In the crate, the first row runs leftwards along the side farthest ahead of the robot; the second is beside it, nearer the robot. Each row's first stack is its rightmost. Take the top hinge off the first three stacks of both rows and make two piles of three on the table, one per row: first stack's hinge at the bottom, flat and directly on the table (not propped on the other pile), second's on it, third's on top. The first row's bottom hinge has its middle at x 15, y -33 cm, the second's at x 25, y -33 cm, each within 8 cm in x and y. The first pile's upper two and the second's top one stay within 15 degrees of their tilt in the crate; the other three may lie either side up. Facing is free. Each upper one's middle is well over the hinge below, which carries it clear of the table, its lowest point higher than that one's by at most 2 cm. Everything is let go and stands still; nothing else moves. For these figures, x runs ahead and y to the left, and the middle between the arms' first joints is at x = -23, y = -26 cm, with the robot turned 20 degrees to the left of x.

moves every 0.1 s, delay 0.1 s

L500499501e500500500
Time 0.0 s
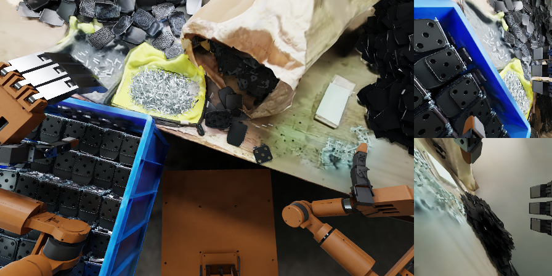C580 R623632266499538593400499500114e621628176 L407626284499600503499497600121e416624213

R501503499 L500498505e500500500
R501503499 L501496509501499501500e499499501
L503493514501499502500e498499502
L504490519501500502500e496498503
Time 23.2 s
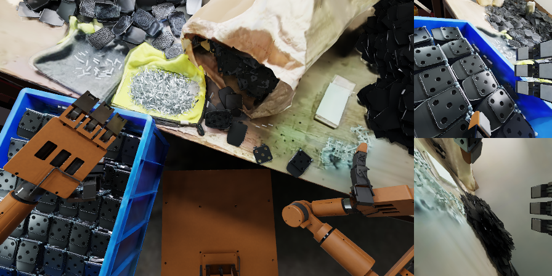C580 R623632266500538593400499500114e621628176 L423632269455589509484482597085e335550197

hold
L500505500498500501500
L499509500497500501500
L500510500
L500509502
L501507503
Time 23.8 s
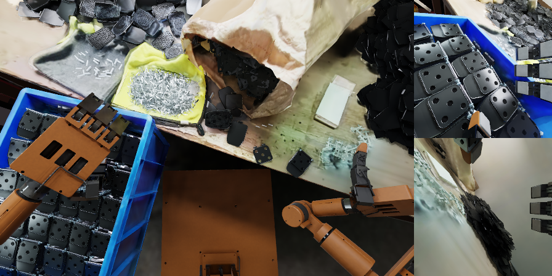C580 R623632266500538593400499500114e621628176 L423636269454589506484485598085e335551199

L502505505
L501503504
L500504503
L499504503
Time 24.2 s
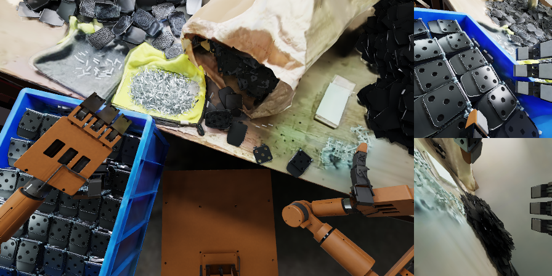C580 R623632266500538593400499500114e621628176 L424636269456589506484485598085e335552200

L500500500
L500500500500500500500
L502495495
L498492495
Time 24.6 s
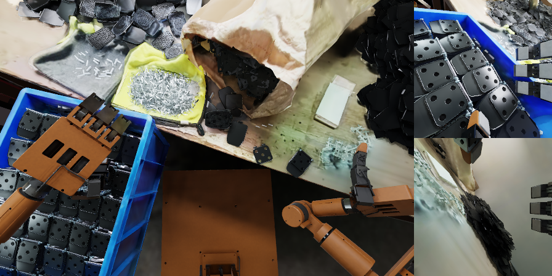C580 R623632266500538593400499500114e621628176 L424635269456589505484486598085e335551199

L499495497
hold
hold
hold
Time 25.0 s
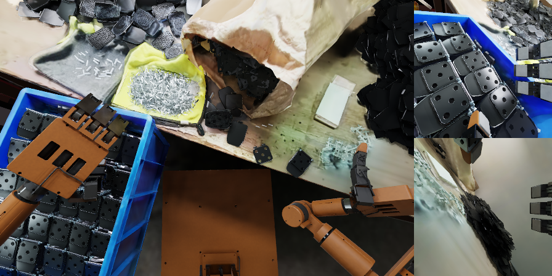C580 R623632266500538593400499500114e621628176 L423634268456589505483486598085e335550198

hold
L500500502
L500501504500500501500
L500502505
L500502505500501501500
L500501503
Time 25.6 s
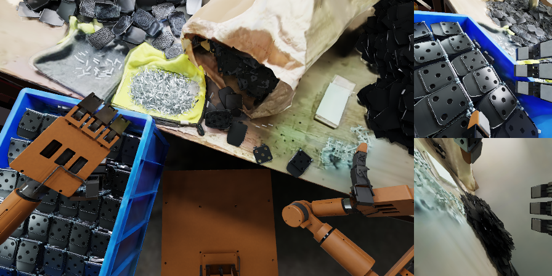C580 R623632266500538593400499500114e621628176 L424635269454589505485486598085e335550198

hold
hold
hold
L500502501
L500503503
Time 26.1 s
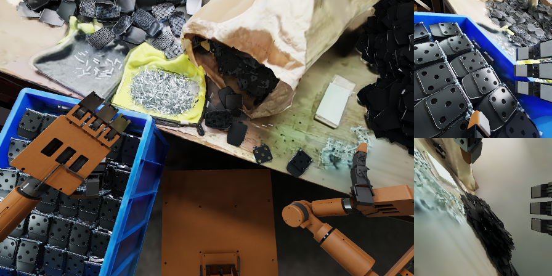C580 R623632266500538593400499500114e621628176 L424635270454589506485486598085e335551199

L500503504
L501503504
L501503504
L500502503
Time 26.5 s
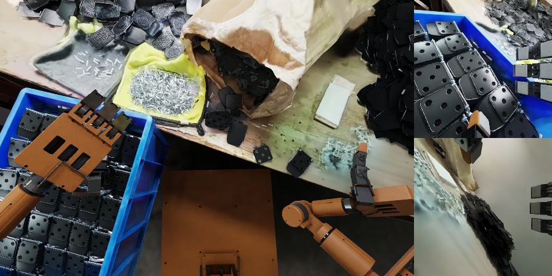C580 R623632266500538593400499500114e621628176 L424636271455589506485486598084e336551200

hold
hold
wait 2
L499501499499500501494
L498502498499500501494
